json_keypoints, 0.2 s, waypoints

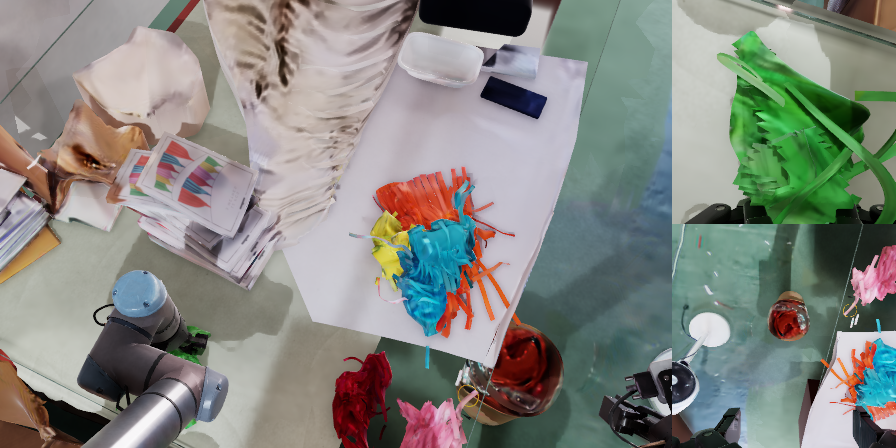R 373 -344 425, 50 -2 -87, 1 100 -1, 88. L 349 400 29, 1 0 -100, -18 98 0, 42. Camera 87 -8 1255, 45 14 -88, 30 -95 0
{"right": {"points": [313.5, -341.6, 529.1, 372.3, -397.4, 425.6, 373.6, -289.8, 424.2]}, "left": {"points": [348.3, 399.6, 148.8, 343.5, 430.4, 28.8, 354.9, 368.9, 28.8]}}

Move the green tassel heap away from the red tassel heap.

{"left": {"points": [348.8, 400.4, 153.6, 347.6, 411.7, 33.6, 351.8, 389.3, 33.6]}}
